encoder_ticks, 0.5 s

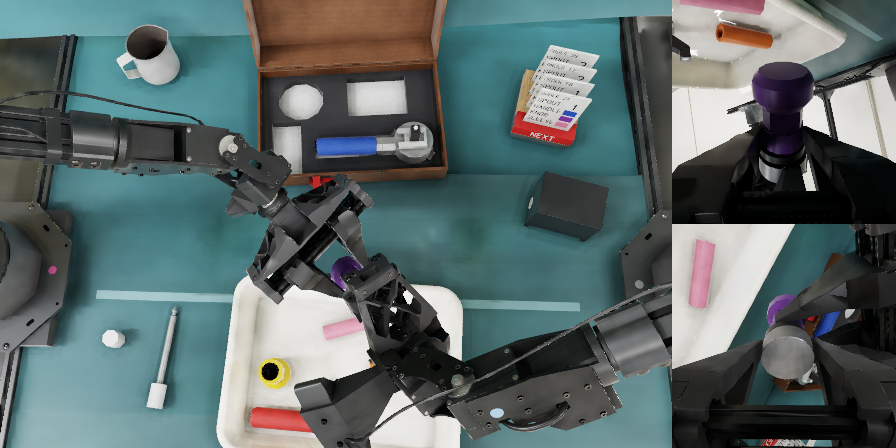R joints 23 11 12 -43 64 5, -42 -30 156, 53 36 -77, 62 45 64, 38. L joints 13 11 25 -74 39 -64, -23 -16 137, -47 -65 -60, 71 -68 17, 29. Camera -159 -11 792, 30 3 -95, 2 -100 -2
2309,2175,2188,1556,2770,2108,38,2190,2170,2332,1206,2486,1314,29

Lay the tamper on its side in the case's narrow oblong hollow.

2307,2172,2190,1557,2763,2400,33,2190,2170,2332,1205,2486,1314,0
